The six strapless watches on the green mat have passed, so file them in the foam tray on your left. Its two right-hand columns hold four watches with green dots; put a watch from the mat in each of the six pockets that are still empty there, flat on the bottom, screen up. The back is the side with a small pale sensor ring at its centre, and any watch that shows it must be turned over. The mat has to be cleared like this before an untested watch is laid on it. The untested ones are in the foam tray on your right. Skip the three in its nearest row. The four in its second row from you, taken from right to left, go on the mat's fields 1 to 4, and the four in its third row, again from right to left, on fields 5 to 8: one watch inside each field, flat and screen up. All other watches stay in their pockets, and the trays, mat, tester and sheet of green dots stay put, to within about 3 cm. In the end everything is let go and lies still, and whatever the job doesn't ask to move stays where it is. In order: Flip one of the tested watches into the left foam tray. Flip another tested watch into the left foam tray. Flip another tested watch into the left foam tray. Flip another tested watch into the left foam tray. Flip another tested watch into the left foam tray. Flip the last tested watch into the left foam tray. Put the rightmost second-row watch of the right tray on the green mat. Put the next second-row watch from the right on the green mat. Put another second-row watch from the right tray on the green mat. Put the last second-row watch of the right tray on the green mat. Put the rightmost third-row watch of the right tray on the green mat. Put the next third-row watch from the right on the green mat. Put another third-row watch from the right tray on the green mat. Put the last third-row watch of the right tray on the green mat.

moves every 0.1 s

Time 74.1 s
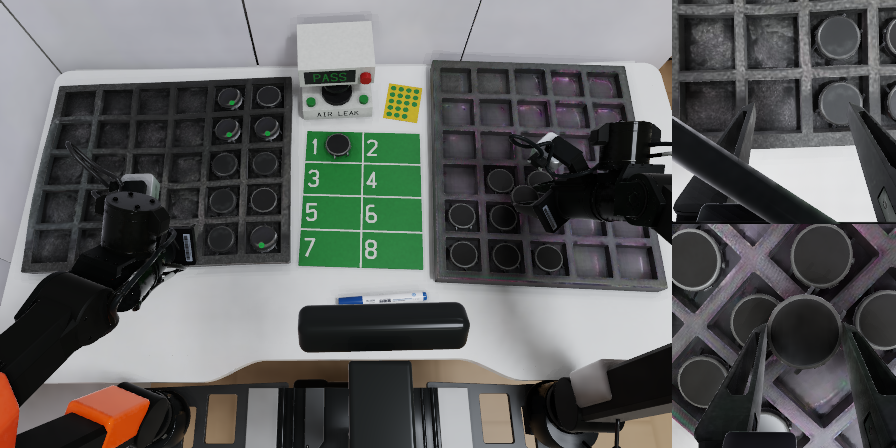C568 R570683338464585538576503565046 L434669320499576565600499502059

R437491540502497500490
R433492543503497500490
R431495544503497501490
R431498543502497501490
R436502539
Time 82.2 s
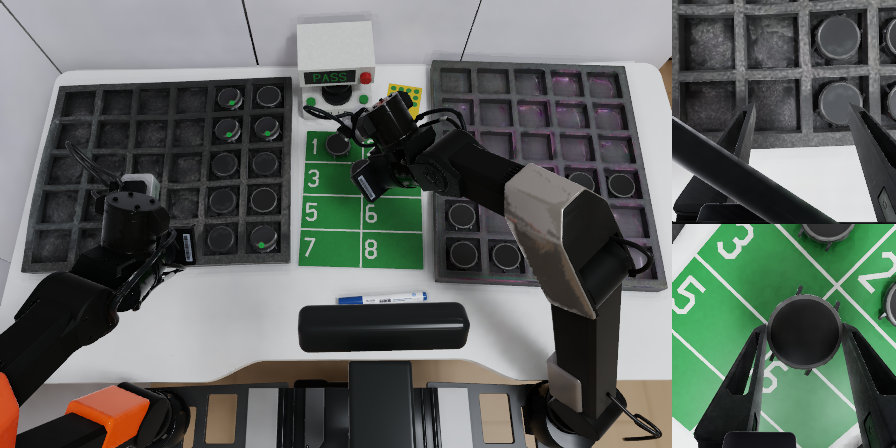C568 R504684350463585538574502568046 L434669320499576565600499502059

R456510514
R475514508
R488515503
R496515501
R498514500
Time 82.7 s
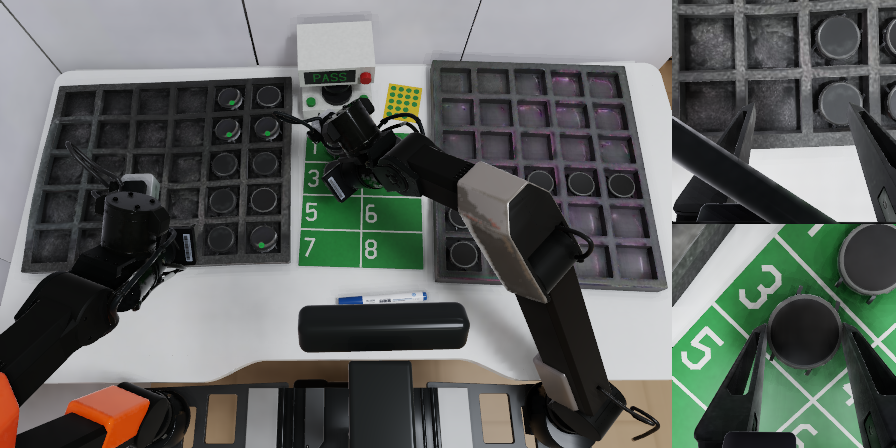C568 R494692353462584539573502568046 L434669320499576565600499502059

R499510500
R500508499
hold
R499498501
R498496501
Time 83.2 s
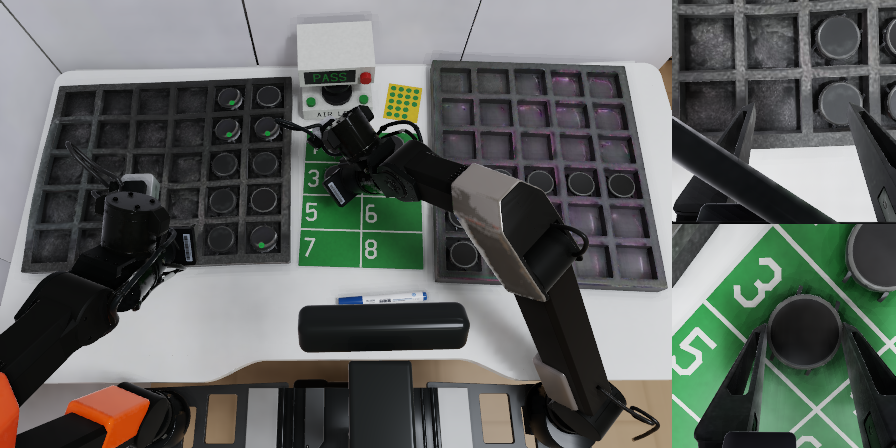C568 R495695352462584538573502568046 L434669320499576565600499502059

R498496501
R499497500
R499498500
R499497500
R499497500
R499498500
hold
R500499500500500500514
R500499500500500500511
R500493500500500500507
R500487500
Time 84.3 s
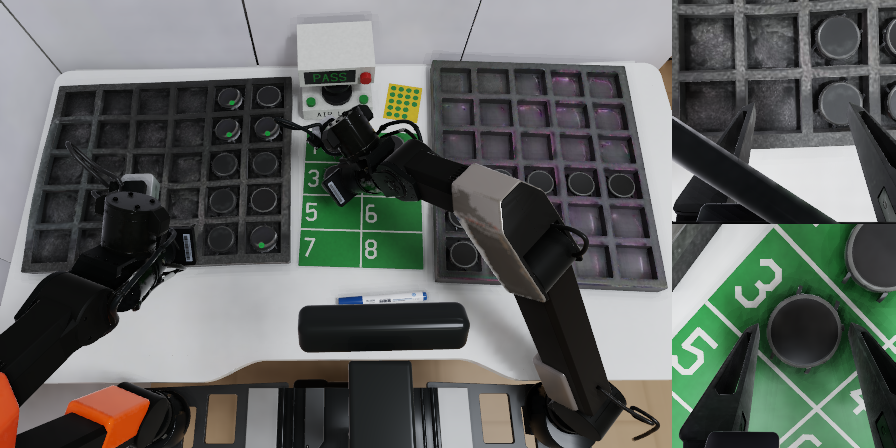C568 R495694352463584538573501568056 L434669320499576565600499502059

R504479499
R508474497
R522477491
R535483487
R552490480
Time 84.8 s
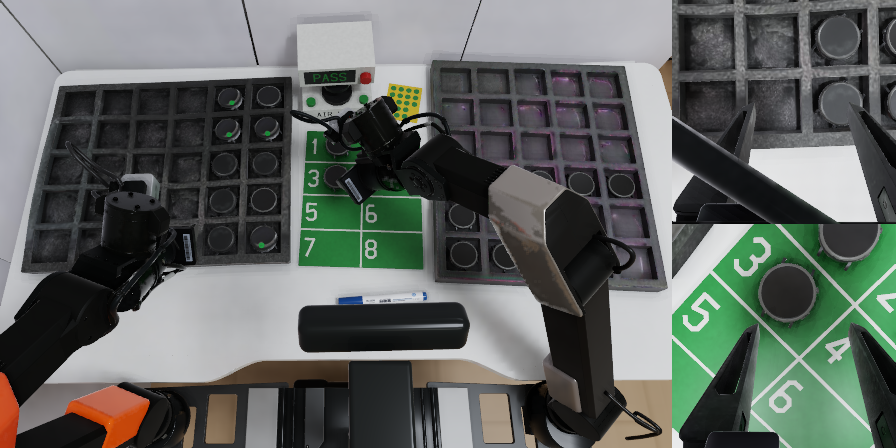C568 R501685349462584539573501568056 L434669320499576565600499502059

R559493477
R565495473499501499500
R567497473
R564501473
R560504475
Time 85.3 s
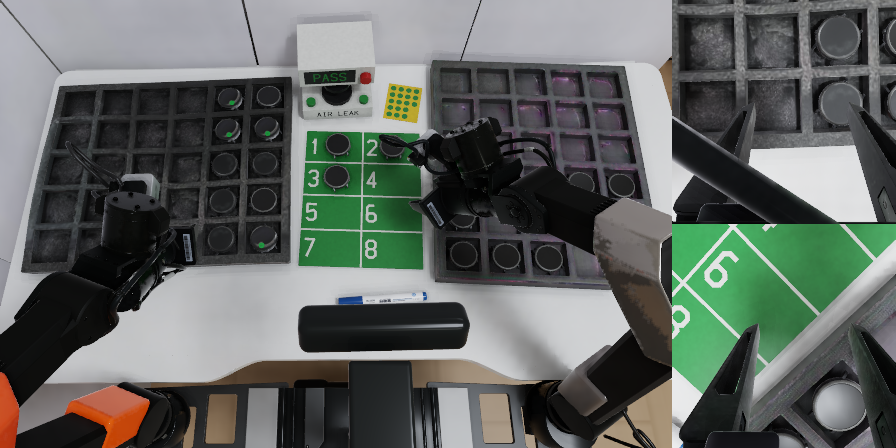C568 R533683337462584539573501568056 L434669320499576565600499502059

R549505479499502500500
R541505483
R524503490
R513502495
R504500499
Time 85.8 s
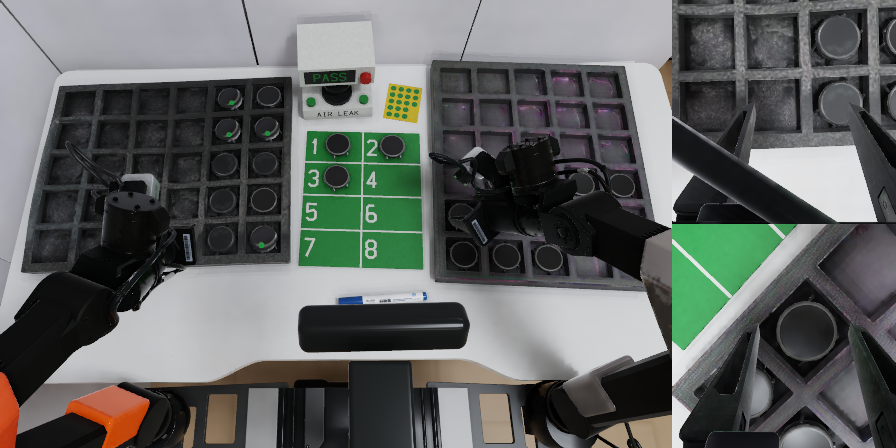C568 R547685332463584539574501567056 L434669320499576565600499502059

R502500500
hold
hold
R502503499
R503507499
R502514499
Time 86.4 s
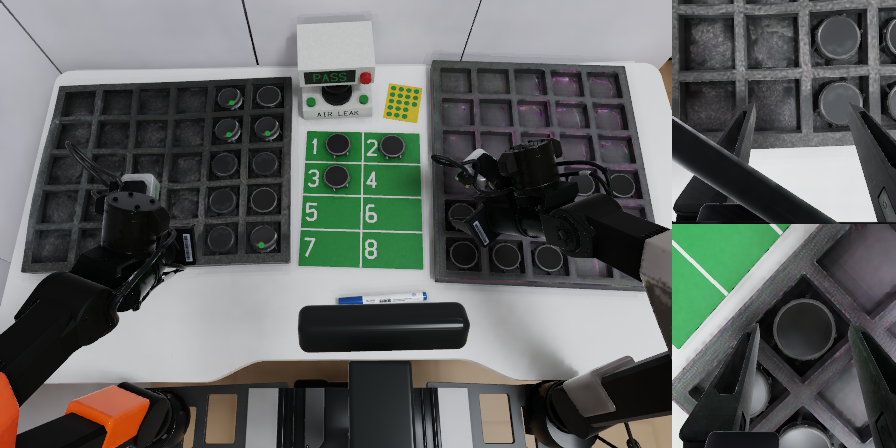C568 R548686332463584540574501567056 L434669320499576565600499502059

R502519499
R501519498
R501517498
R501511499499500500491
R501507499499500500491
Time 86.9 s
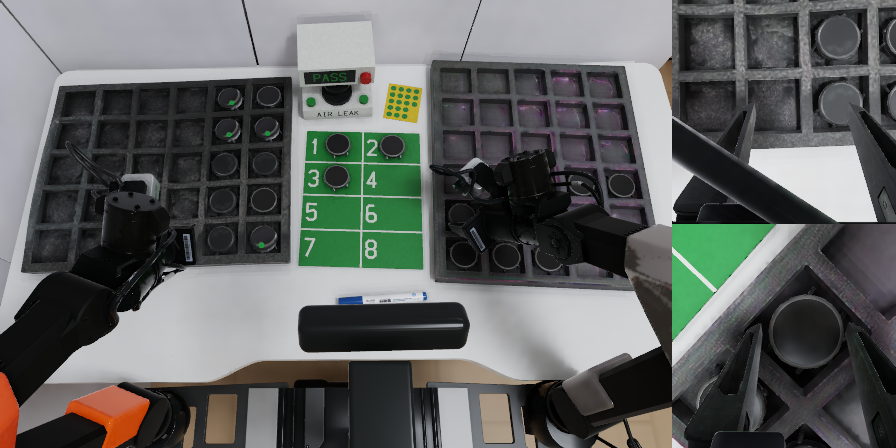C568 R548692332463584540574501567051 L434669320499576565600499502059

R501504500500500500494
R500502500
R500502499499500500487
R500502499499500499487
R500502499499500499488
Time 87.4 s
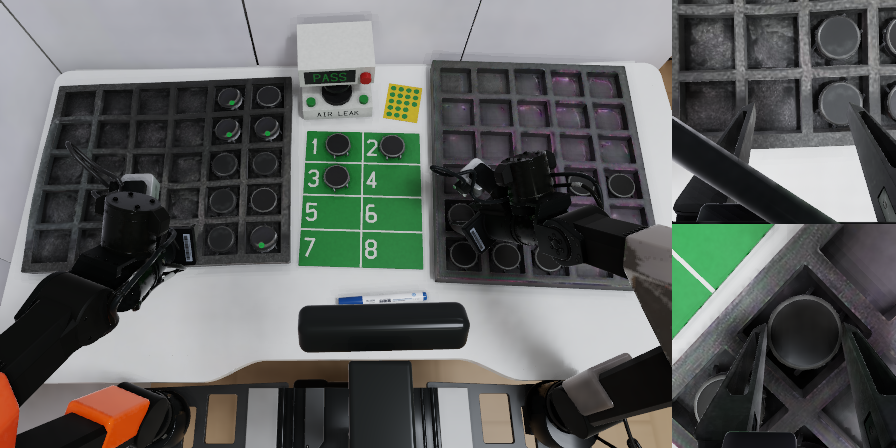C568 R548692332463584540574501567046 L434669320499576565600499502059

R500502499499500500489
R500502499499500500489
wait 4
R500495501
R500488502
R498478503
R495469506
R483469516504500501490
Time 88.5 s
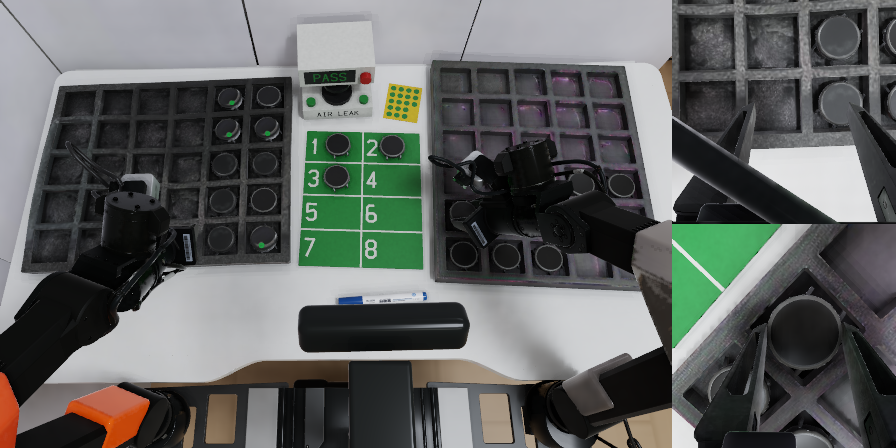C568 R547687332464586537574503567046 L434669320499576565600499502059

R472474523504500501490
R461482529503499501490
R457489531
R456496532
R457501532502498501490
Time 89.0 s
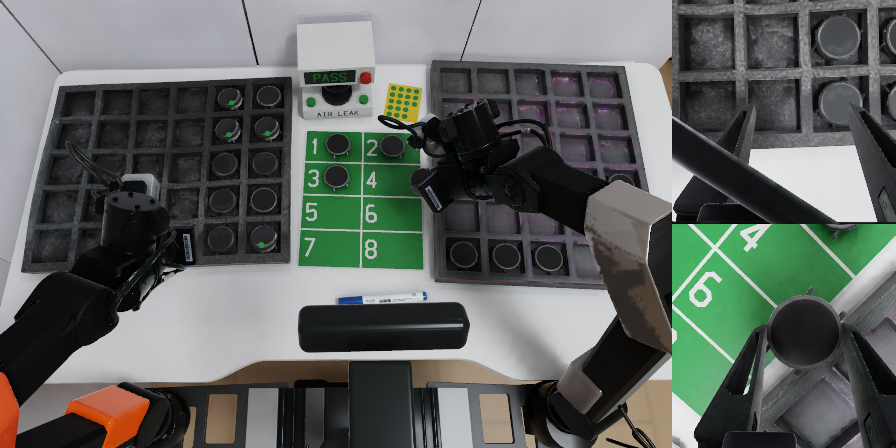C568 R529683345464585538574502567046 L434669320499576565600499502059

R465509525
R473513520
R485514511
R493513507
R498512503
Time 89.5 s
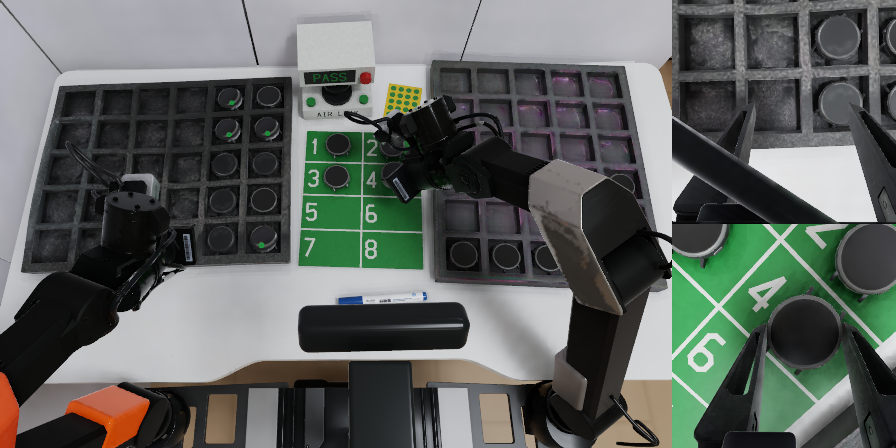C568 R520691352463585538573501568046 L434669320499576565600499502059

R499512501
R499507501
R500502501
R499497502
R499496501
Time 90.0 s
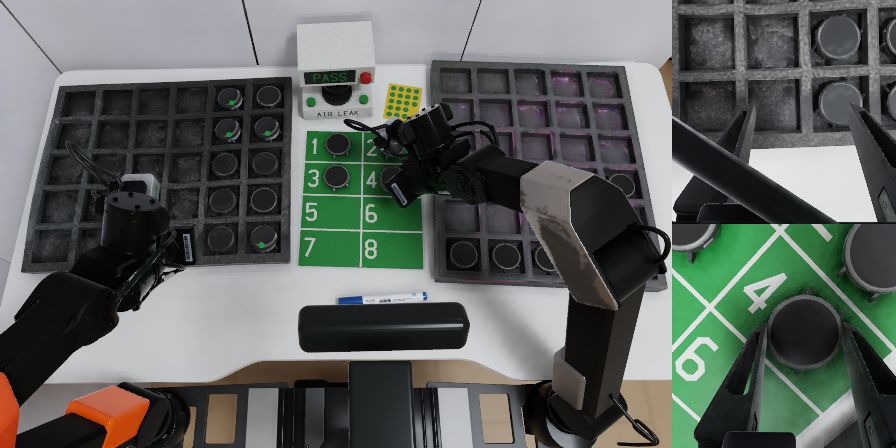C568 R520695352463585538573501568046 L434669320499576565600499502059

R500496501
R500496501
R500496501
R500496501
R500496501
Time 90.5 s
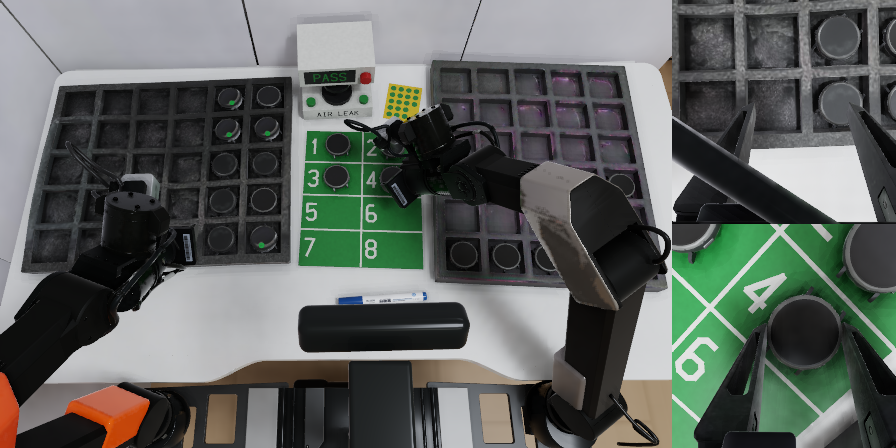C568 R520695352463585538573501568046 L434669320499576565600499502059

R500497501
R500498501
R500498501
R499498501
R499498501
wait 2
R500499500500500500514
R500499500500500500511
R500493500500500500507
R500487500
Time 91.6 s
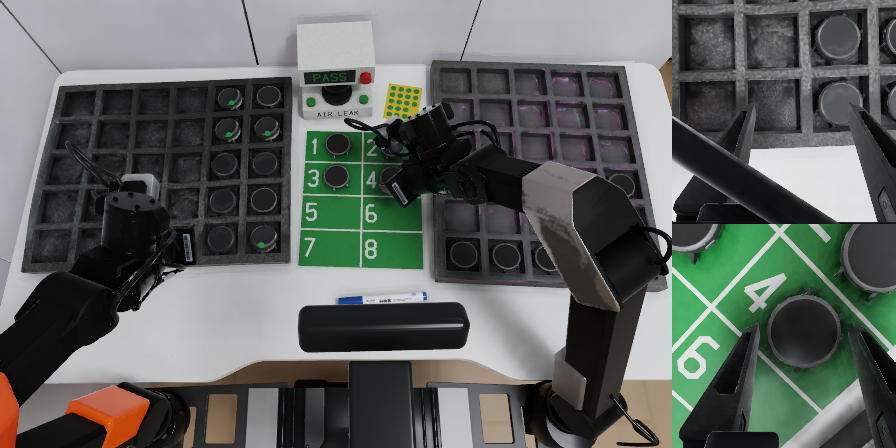C568 R520694352463585538573501568056 L434669320499576565600499502059

R504480500
R508476500
R524482498
R539489498
R558494495
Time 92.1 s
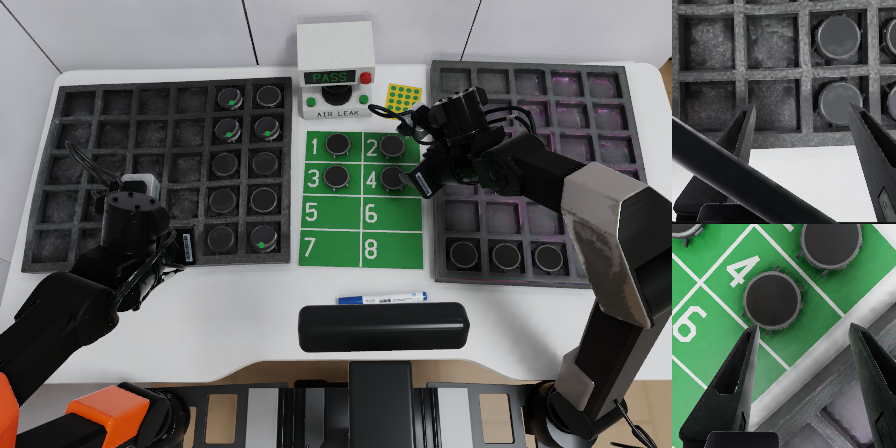C568 R530685351462584539573501569056 L434669320499576565600499502059

R568496493
R580495492
R586496491498503500500
R590498490498504500500
R591500490499503500500
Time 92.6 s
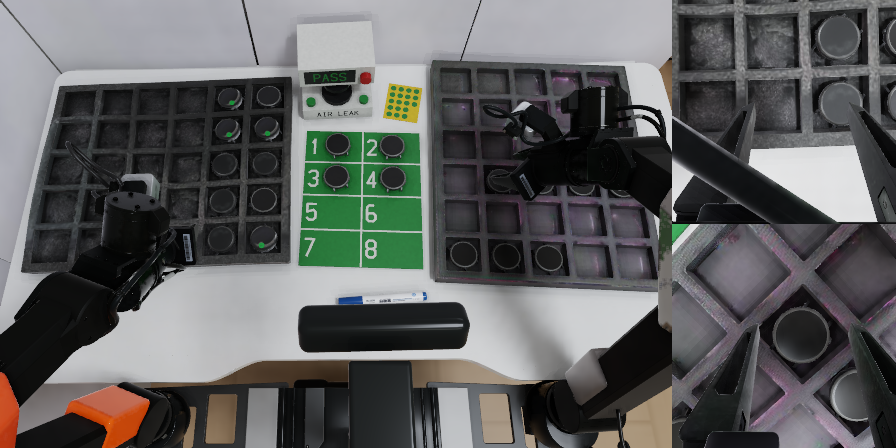C568 R569683349462584539572500569056 L434669320499576565600499502059

R590502490499503501500
R588504491498504501500
R580506494498504501500
R573507494498503501500
R559505495
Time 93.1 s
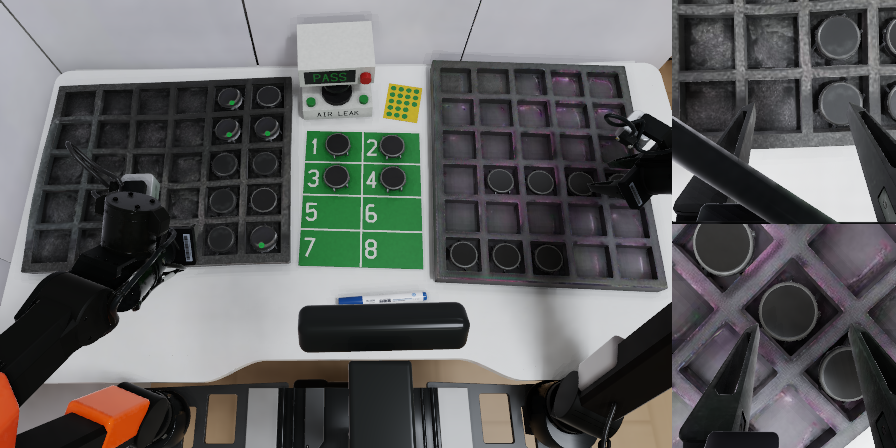C568 R608684346463584539573501568056 L434669320499576565600499502059

R548504497
R528503499
R514503500
R504502499
hold
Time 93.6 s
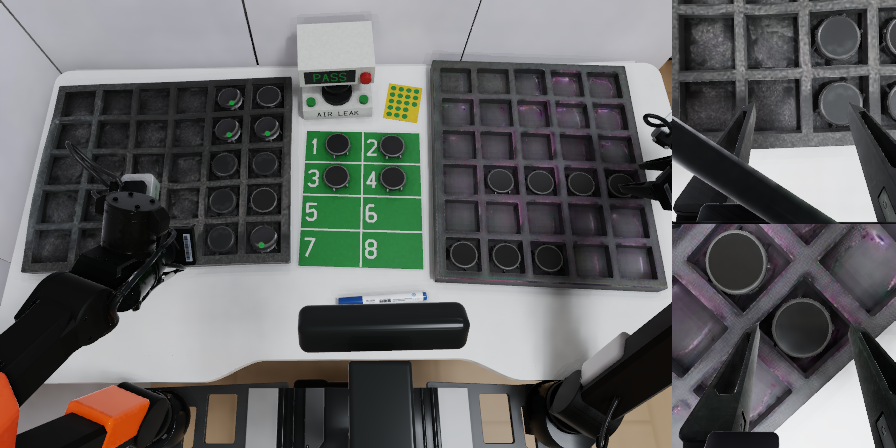C568 R618684346463584540574501567056 L434669320499576565600499502059

hold
hold
hold
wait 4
R500504500
R500508500
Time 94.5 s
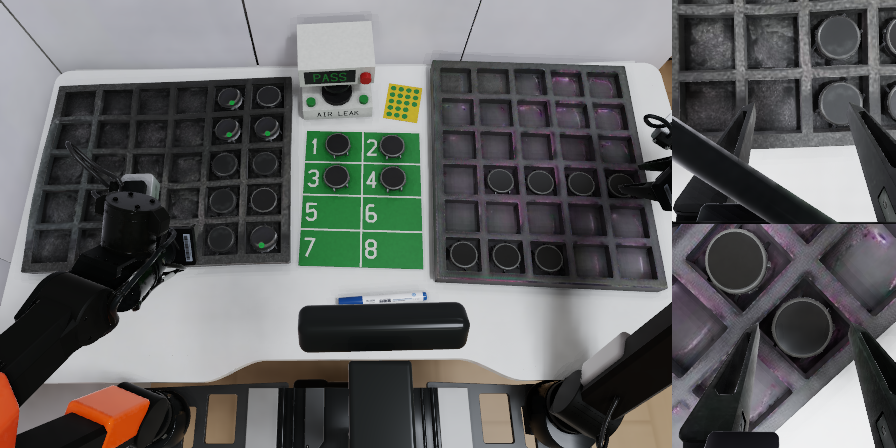C568 R618685346463584539574501567056 L434669320499576565600499502059

R500514500
R500519499
R500518499
R500515499
R499509500500501500491
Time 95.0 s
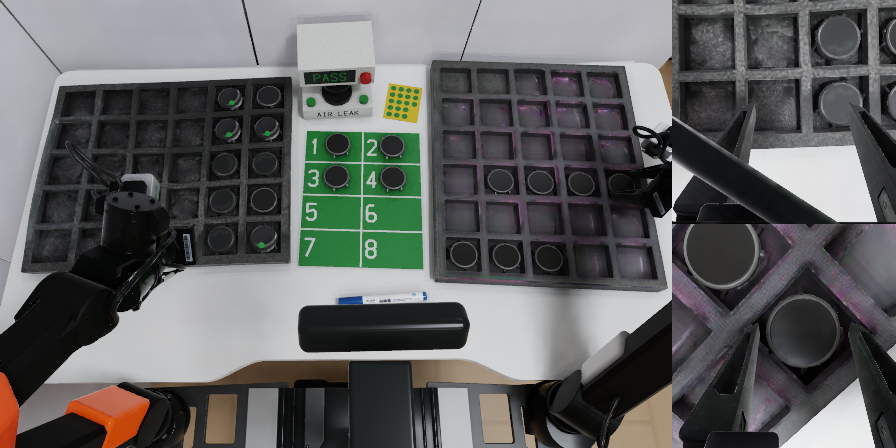C568 R618692346463584540574501567054 L434669320499576565600499502059

R499505499500501500491
R499503499500500500494
hold
R500500500500500500487
R500501500500500500487
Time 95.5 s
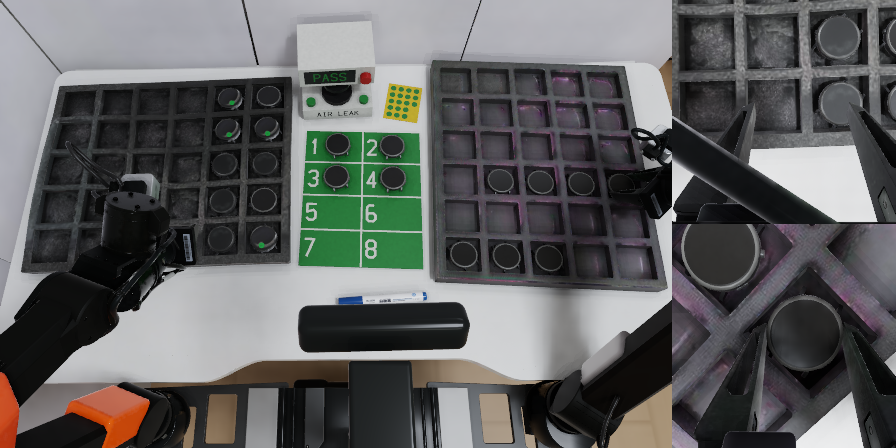C568 R618693346462584540574501567046 L434669320499576565600499502059

R500501500500500500489
R500501500500500500489
R500501500500500500489
hold
R500494501
R500487502
R497478501
R496472502
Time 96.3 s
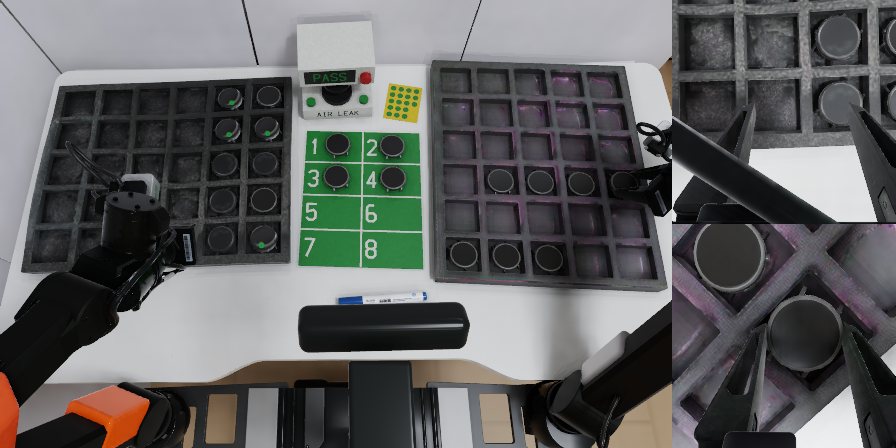C568 R618689345461584539574503567046 L434669320499576565600499502059

R483476501
R471483501
R454489499
R444493497
R431493496
